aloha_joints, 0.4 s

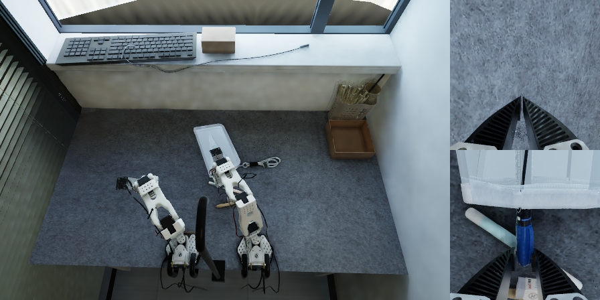R joints -26 22 -8 79 -90, 203 -22 31, -4 -4 -100, 41 -91 2, 11. L joints -36 -18 24 70 -31, 167 223 79, 21 12 -97, 98 1 21, 0. Camera -154 -37 927, 48 2 -88, 1 -100 -2
[-0.630, -0.320, 0.427, 1.226, -0.538, 0.00, -0.459, 0.390, -0.145, 1.376, -1.576, 0.10]

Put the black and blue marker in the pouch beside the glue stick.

[-0.631, -0.348, 0.416, 1.223, -0.540, 0.00, -0.446, 0.779, -0.713, 1.544, -1.551, 0.00]
